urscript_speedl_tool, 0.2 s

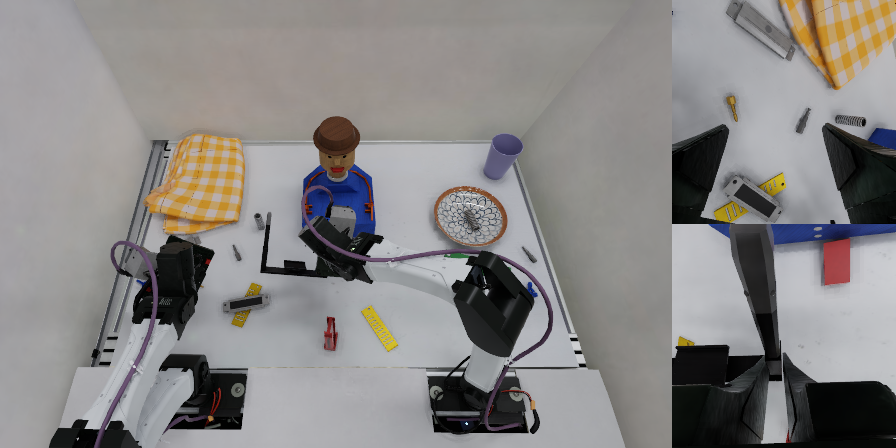R -39 848 414, -21 79 57, 97 24 2, 12. L -358 831 399, -42 59 69, 46 -52 72, 96. Camera 935, -2 85 53, 100 2 0

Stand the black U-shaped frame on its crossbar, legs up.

speedl(in_tool([0.070, 0.068, -0.043, -0.07, 0.62, -0.27]), a=5) # right
rq_move(255) # right
speedl(in_tool([0.000, 0.000, 0.000, 0.00, 0.00, 0.00]), a=5) # left
rq_move(0) # left
